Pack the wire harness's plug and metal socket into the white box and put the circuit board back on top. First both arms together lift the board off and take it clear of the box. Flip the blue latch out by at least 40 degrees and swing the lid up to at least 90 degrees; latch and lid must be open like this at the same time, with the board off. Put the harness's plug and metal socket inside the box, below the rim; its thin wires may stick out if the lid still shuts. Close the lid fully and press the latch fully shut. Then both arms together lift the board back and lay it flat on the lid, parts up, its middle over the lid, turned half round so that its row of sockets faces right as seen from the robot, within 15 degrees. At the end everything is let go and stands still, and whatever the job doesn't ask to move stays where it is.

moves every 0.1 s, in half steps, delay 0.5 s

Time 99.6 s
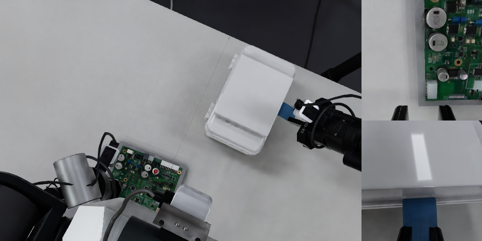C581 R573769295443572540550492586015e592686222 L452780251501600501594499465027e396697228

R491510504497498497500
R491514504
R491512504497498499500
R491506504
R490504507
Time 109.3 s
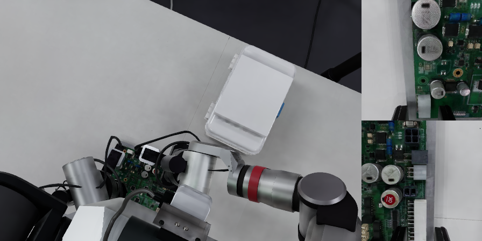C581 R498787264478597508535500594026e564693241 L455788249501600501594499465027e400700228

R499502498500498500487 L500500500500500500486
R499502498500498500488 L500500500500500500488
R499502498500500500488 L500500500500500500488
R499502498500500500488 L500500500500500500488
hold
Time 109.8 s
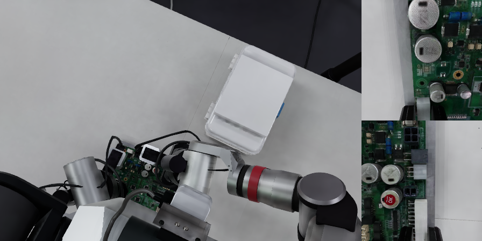C581 R498788264478597508535500594013e564693240 L455789249501600501594499465013e400700228

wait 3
R499494498 L499492503
R499486498500502500490 L498482505
R499478503500504500490 L498476510500504500490
R499474507500506500490 L498474516500506500490
R500476509501508502490 L498476521500508500490
R498476510503508501490 L496478521502508499490
R496476511502508499490 L494478522502508499490
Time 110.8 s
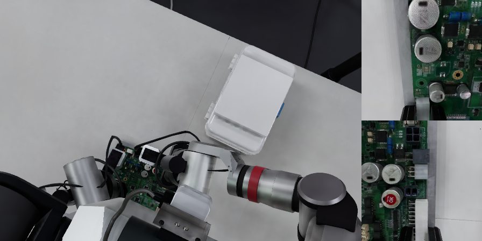C581 R498787264478597508535500594013e564693240 L455787249501600500594499465013e400700229

R496478511500508500490 L494478522500508500490
R496478511501508502490 L495478524500508500490e485490540
R498476510501508502490 L497478523502508499490e484486542
R498476510500508500490 L497478523502508499490
R498478510500508500490 L495480519500508500490
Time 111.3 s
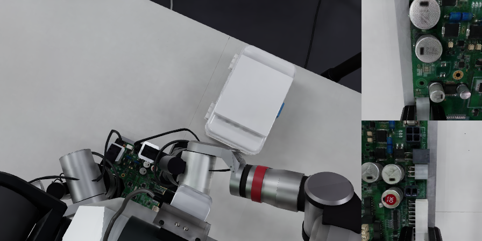C581 R497781265479597510542500591013e566691241 L453781253500600500591500459013e397698233

R498478510502508499490 L496480521500508500490
R500476509503506501490 L499478522500508500490e489486540
R500474511501506502490 L501476522502508499490e489484544
R500474511500508500490 L501476522502508499490
R500476509500508500490 L501476522500508500490
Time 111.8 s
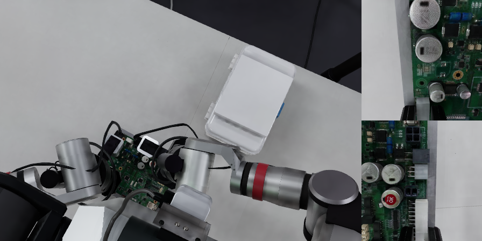C581 R497776266479597511548501588013e567690242 L452776259500600500588500452013e394696241

R500476509503508501490 L500478520500508500490
R502474510502506499490 L503476521502506499490e494482540
R504474509500506500490 L504476518502506499490e494480546
R504474509501506502490 L504474520502508499490
R503474507501506502490 L505476517500508500490
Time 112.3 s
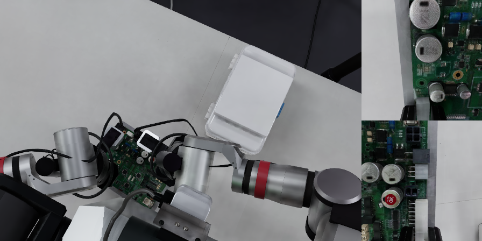C581 R497770268480597512554501584013e568688243 L452771263500600499584500446013e392693249

R506474508500506500490 L506476519500506500490
R507474510502506499490 L508474518502506499490e502478543
R507472510502506499490 L508474518502506499490e500474550
R506474508500506500490 L508474518500508500490
R506474508500506500490 L508474518500506500490
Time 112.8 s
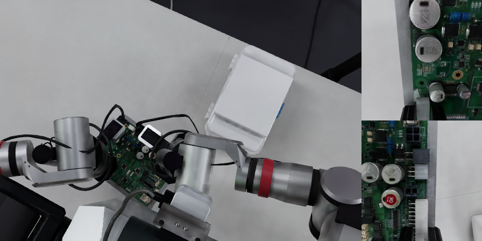C581 R498765269480597514559501581013e570686243 L452765268500600500581500441013e391689257

R506474508503506501490 L508476518502506499490
R509476509503506501490 L511478519502506499490e506472543
R510476509500506500490 L513478519502508499490e510468552
R511476510500508500490 L513476520502508499490
R510476509501506502490 L513478519500506500490
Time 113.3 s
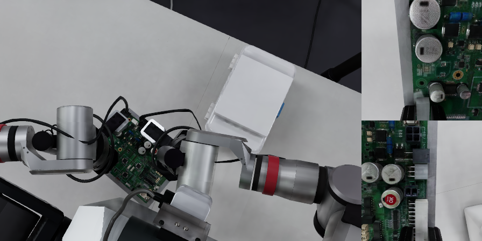C581 R499759271482597514564501577013e572684244 L454758272499600499577500437013e392685266

R513480510503506501490 L517482519499508498490
R516482511502508499490 L519484522501508497490e517474543
R516482511500508500490 L518484521502508499490e519468548
R515482509500508500490 L518482521500508500490
R517484510502506499490 L520486520500508500490
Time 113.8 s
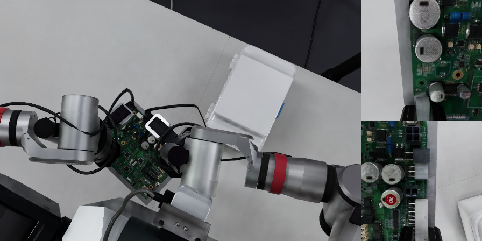C581 R502753272482597515568501573013e574681244 L456753276499600499574500432013e395680275

R517486510502506499490 L522488521502508499490
R519486509500508500490 L524488520502508499490e525476537
R517486510501508502490 L521488519500506500490e525466541
R517488510503508501490 L522490521500508500490
R517492510503508501490 L524494520502508499490
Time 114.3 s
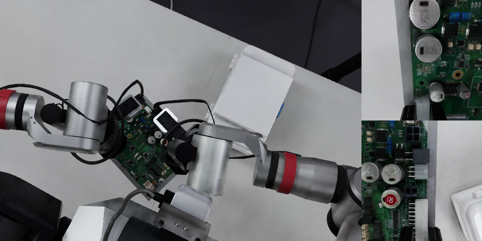C581 R506750274483597517573501568013e578679244 L461749280500600499568500427013e399676283

R519492509500506500490 L523496518501506497490
R518492507500506500490 L523494518499508498490e524474529
R519492509501508502490 L523494518500508500490e528468534
R517492510503508501490 L524492520502508499490
R519494509502508499490 L525494517501508497490
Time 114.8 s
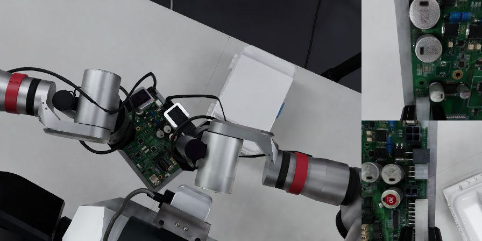C581 R511747276485597518578500563013e581677242 L466747285500600500563500423013e404672289

R518494507500506500490 L524496515501506497490
R518494507500508500490 L524496515499506498490e528476523
R518496507501508502490 L525498517500508500490e529468526
R519496509501508502490 L526496519502508499490
R519496509501508502490 L528498518501508497490
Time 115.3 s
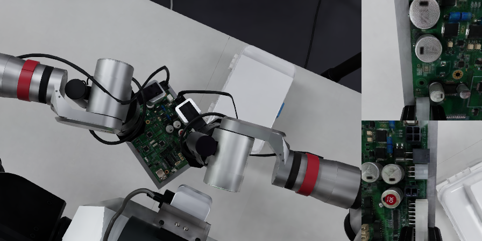C581 R516746277486597519582501558013e584676241 L472746290500600500558500418013e410669295

R518496507500508500490 L525498517501508497490
R518496507502508499490 L527498517501508497490e527478517
R520496506503508501490 L527498517501508497490e530474519
R519496509501506502490 L524496515502508499490
R518498507500508500490 L524498515502508499490
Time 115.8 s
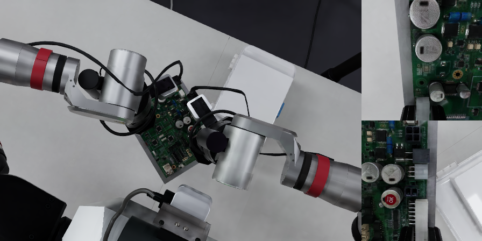C581 R521746279487597519585501552013e587675239 L478746294501600501552500415013e416666299

R516498506500508500490 L524498515499508498490
R518496507503508501490 L527498517499508498490e525484511
R518496507503508501490 L527498517501508497490e527482512
R518498505500510500490 L527498517501508497490
R516498506500510500490 L526498515501508497490
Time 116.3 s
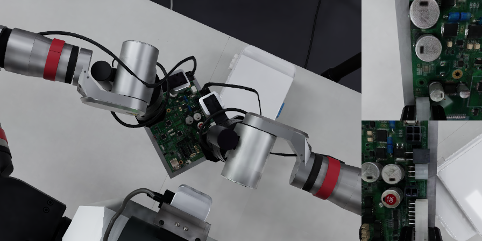C581 R526746280488597520589501546013e590674236 L484746298502600502546500411013e422663302

R518496505500510500490 L527498517501510497490
R518496505500510500490 L529498516501510497490
R518496505503510501490 L529498516501508497490e526488508
R516498506503508501490 L526498515499508498490e526484508
R516498506500508500490 L526496515499510498490
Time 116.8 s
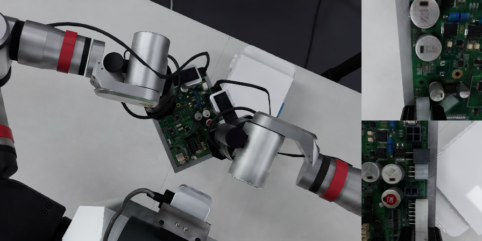C581 R530746281490597521592501539013e592674234 L490746303504600502539500408013e428662304

R515498504500510500490 L527498517501510497490
R517498503500512500490 L529498516501510497490
R517496503502510499490 L528498514501510497490
R517496503502510499490 L528496514500510496490
R517498503500512500490 L528498514498510496490
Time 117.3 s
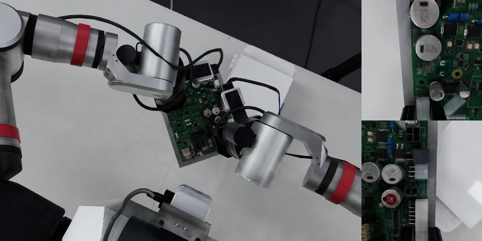C581 R534745281492597522595501531013e593673233 L496746307505600501531500405013e433661305

R515498504500512500490 L528498514499510498490
R515496504502510499490 L528498514501510497490
R515496504502510499490 L530496513501510497490
R514498502500512500490 L530496513500512496490
R514498502501512502490 L530496513500512496490
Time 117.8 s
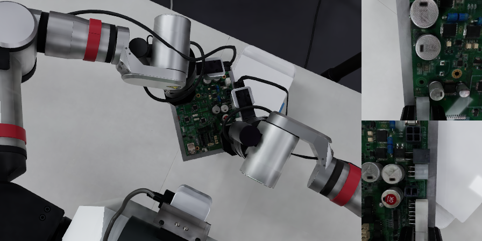C581 R538745282494597522598501521013e595673231 L502746310507600501521499402013e438661305

R514496502503512501490 L530498513500512496490e526494499
R514496502502512499490 L530498513499512498490e527494501
R512496503500512500490 L527498512499512498490
R512498503500512500490 L527498512501512497490
R512498503502512499490 L529498511501512497490
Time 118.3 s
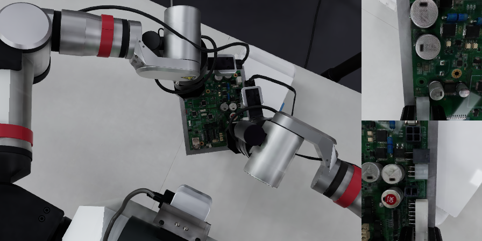C581 R541745282496597523599502511013e595673230 L509746314509600500511499401013e444662305

R512498503502512499490 L529498511498512496490
R514498502502512499490 L531498510498512496490
R515498504502512499490 L531500510498512496490
R512498503500512500490 L529500511498510496490
R511500504500512500490 L529500511501510497490
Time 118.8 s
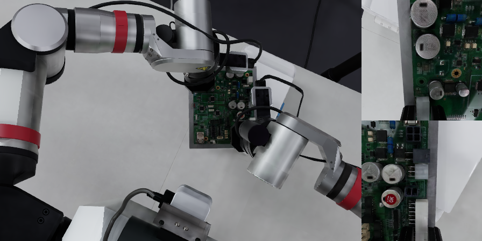C581 R544745282498597523600502500013e596673228 L516746318510599500500500400013e450662305

R511502504500514500490 L531502510501512497490
R512502503502514499490 L531502510498512496490
R513502505502512499490 L528502509498510496490
R511504506500510500490 L527504508499510498490
R511508504500512500490 L528508509499512498490
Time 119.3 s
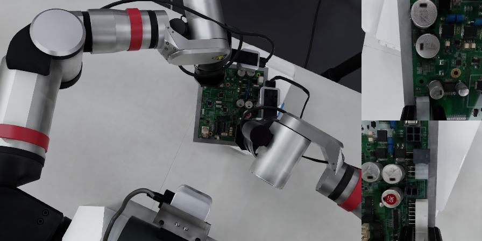C581 R547746282501597523599502489013e597674228 L522746321512599497489499401013e457664303

R511510504502512499490 L527510508499512498490
R511508504502510499490 L527510506500510500490
R509512505500510500490 L522514506500508500490
R507516506500508500490 L519518505500508500490
R506518504 L514516502
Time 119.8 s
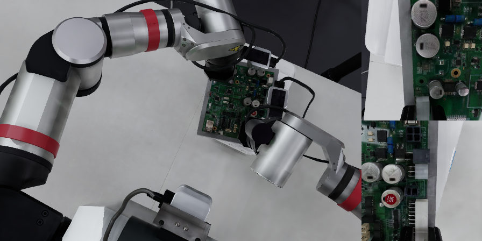C581 R549748282503597522598502478013e596675227 L529748323513599495478498403013e465666300

R503516503502504499490 L509514500
R503510503 L506510499
R503506503 L505508498
R503504503500500500514 L504502498499500498514
R501500502500500500509 L502500499499500498509
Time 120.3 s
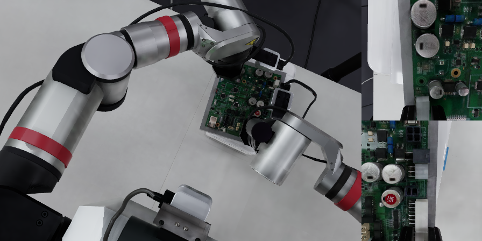C581 R551751282505598522596502471013e596677226 L534752325513599495470499405013e474668295

R501500502500500500506 L502500499499500498506
hold
hold
hold
R498498501
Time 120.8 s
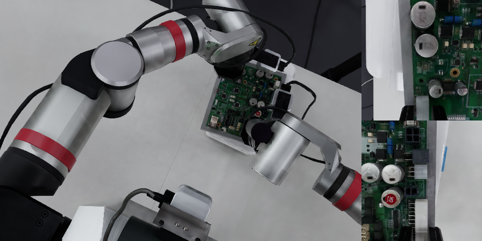C581 R551753283505597522595502470022e595678226 L535754325513599494470499405022e477669293

hold
R501488502 L502488499
R502478505 L502478499
R506472508 L498472501
R508474508 L495472502
R515478504 L488474507
R521480504 L484476509
R523482503 L482478508
R523482503 L482478508
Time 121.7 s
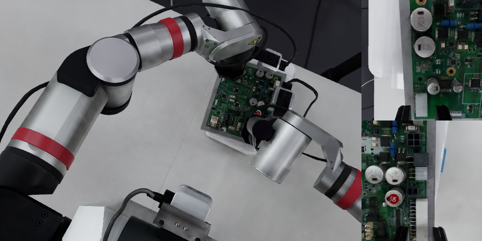C581 R552750283505598521595502469021e596677226 L535750325514599494470498405022e474668295

R523482503 L480478509
R523482503 L480478509
R521482504 L482478508
R521484504 L484480507
R521484504 L484480507
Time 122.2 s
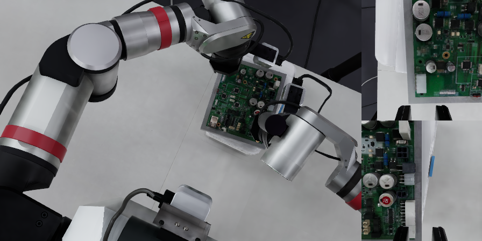C581 R557745284505598521595501469021e599673225 L531745326514599494470499405022e468664299

R523484503 L482480508
R523484503 L483478510e484476509
R523484503 L480478509e484474509
R525484502 L479478512
R523484503 L480482509
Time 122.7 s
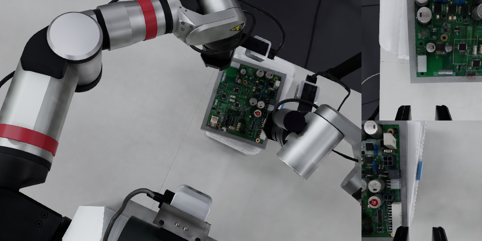C581 R563742284505598521595501470021e602669222 L526740328514599494470499405022e462661302

R519486503 L485486506
R514490502 L491488504
R508494503 L496492502
R503496503
hold
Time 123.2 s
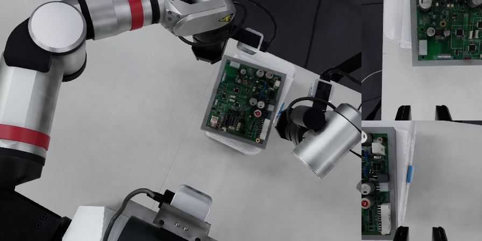C581 R569738284505598521595502470021e604666220 L521735330514599494470499405022e457657304

hold
hold
hold
hold
hold
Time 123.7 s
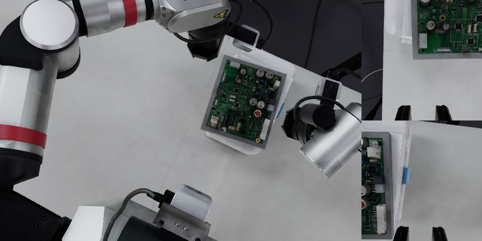C581 R571737284505598521595502470021e605664219 L520733331514599494470499405022e455656305

hold
hold
hold
hold
hold
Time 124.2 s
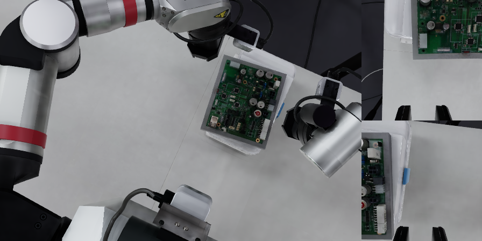C581 R571736285505598522595502470021e605664219 L520733331514599494470499405022e456656305

hold
hold
hold
hold
hold
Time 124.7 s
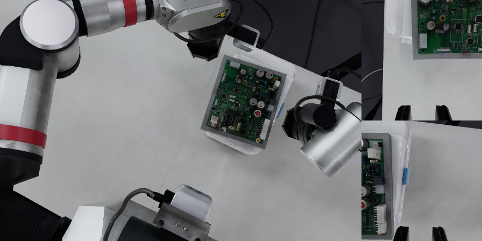C581 R571736285505597522595502470021e605664219 L520733331514599494470499405022e456656305

done
